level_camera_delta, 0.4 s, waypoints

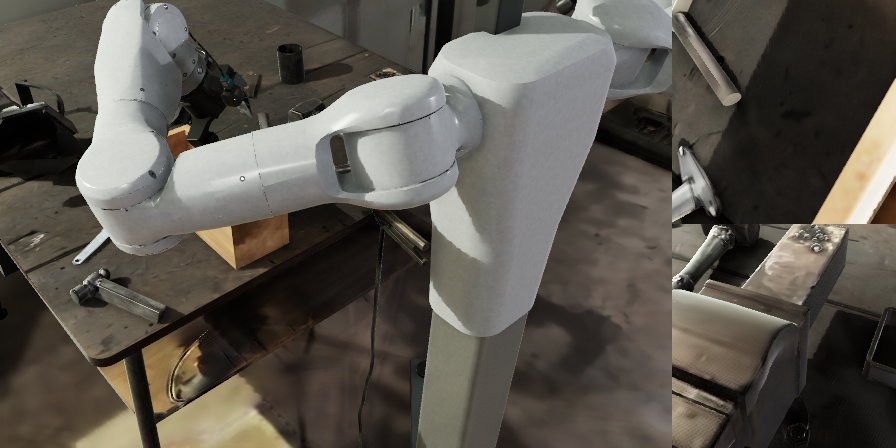R 350 567 1218, -73 58 35, 44 1 90, 81. L -164 607 1009, 42 84 35, -27 48 -83, 83. Camera 1107, 0 62 79, 100 0 0

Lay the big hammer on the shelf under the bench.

L508503510501506501500
